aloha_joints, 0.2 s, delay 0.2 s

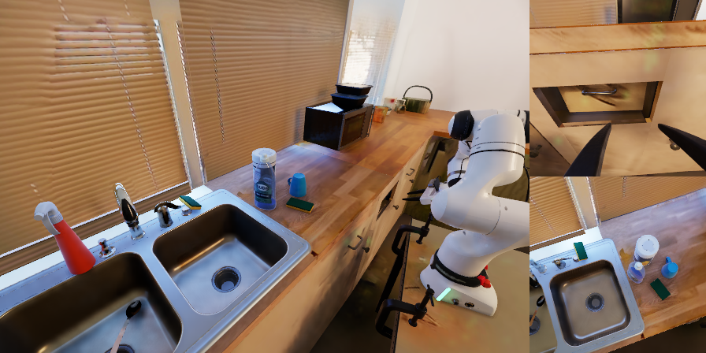R joints -84 46 -10 -111 87 117 -103, 145 -601 111, 83 -17 -53, -21 -98 0, 81. Camera 250 736 855, 48 -73 -49, -84 -54 -1
[-1.461, 0.798, -0.173, -1.936, 1.525, 2.049, -1.794, 0.99]

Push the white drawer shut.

done
